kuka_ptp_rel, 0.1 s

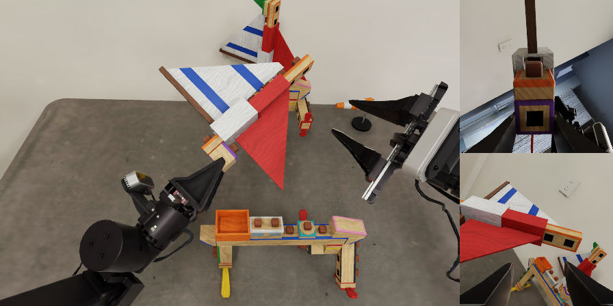R joints 8 61 71 -13 -41 -38, 317 -152 427, 67 74 -7, 64 -52 56, 44. L joints -41 77 33 69 7 -74, 291 26 344, 61 -68 40, -48 7 87, 31. Camera 6 11 716, 65 0 -76, 2 -100 1

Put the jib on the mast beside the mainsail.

R: PTP_REL {A1 -0.47, A2 0.67, A3 1.42, A4 -1.83, A5 -1.22, A6 3.06}
R: GRIP(45.3)
L: PTP_REL {A1 -1.27, A2 -2.12, A3 -1.61, A4 -1.08, A5 -2.05, A6 -2.72}
L: GRIP(0.0)
